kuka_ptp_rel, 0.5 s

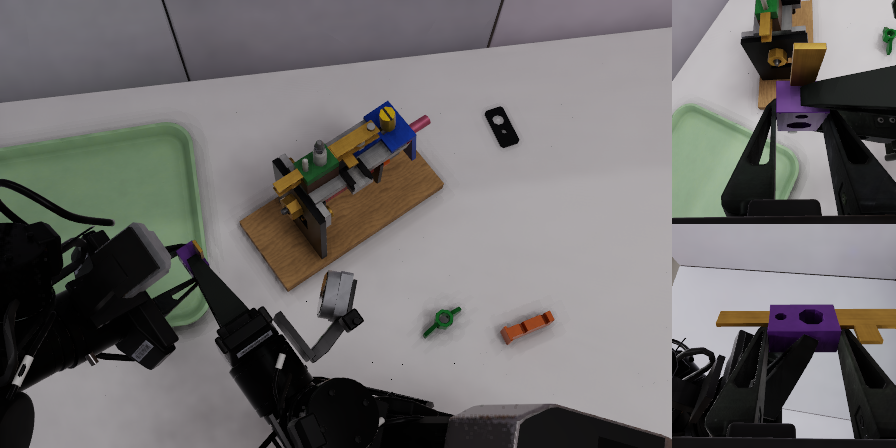R joints 68 128 -73 -71 -36 77, 295 142 238, 86 47 17, 15 10 -98, 40. L joints -17 85 -75 25 -30 33, 304 151 238, 50 -70 -51, -86 -48 -19, 26. Camera 71 47 912, 36 -5 -93, -14 -99 0

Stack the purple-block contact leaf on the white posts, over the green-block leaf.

R: PTP_REL {A1 0.00, A2 0.00, A3 0.00, A4 0.11, A5 0.00, A6 0.00}
R: GRIP(0.0)
L: PTP_REL {A1 0.00, A2 0.00, A3 0.00, A4 -0.23, A5 0.00, A6 0.00}
L: GRIP(40.2)
